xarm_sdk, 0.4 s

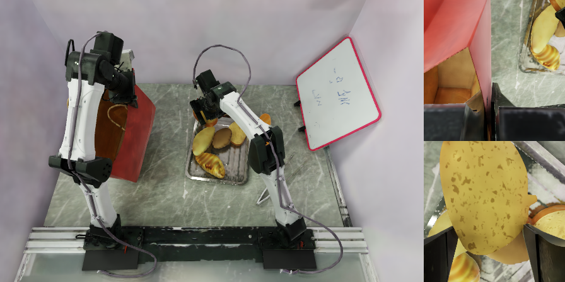R 459 -31 104, 39 19 -90, 49 -87 3, 71. L 359 217 322, 46 -14 -88, 1 -99 17, 3. Camera -166 -12 971, 51 -3 -86, -1 -100 3
right.set_servo_cartesian([458.5, -30.8, 104.4, 178.0, -25.5, 30.2])
right.set_gripper_position(690)
left.set_servo_cartesian([359.0, 217.0, 322.1, 169.3, -26.8, 5.6])
left.set_gripper_position(28)

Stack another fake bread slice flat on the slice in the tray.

right.set_servo_cartesian([458.1, -33.8, 106.6, 177.9, -26.2, 29.9])
right.set_gripper_position(640)
left.set_servo_cartesian([359.0, 217.0, 322.1, 169.3, -26.8, 5.5])
left.set_gripper_position(0)
